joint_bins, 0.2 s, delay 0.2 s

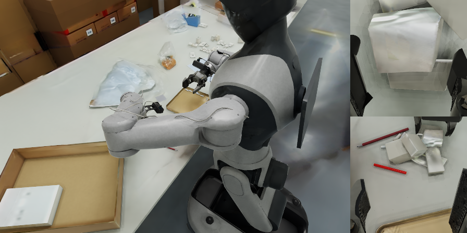R joints -91 -41 85 -125 -31 -49 35, 307 -87 205, 19 94 -29, 98 -20 1, 70. L joints -1 -51 20 -88 47 -48 -25, 407 143 33, -4 -28 -96, -94 35 -6, 66. Camera -95 609 874, 38 -55 -74, -82 -57 0

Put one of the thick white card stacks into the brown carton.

128 128 128 128 128 128 128 148 128 127 130 128 128 130 129 138
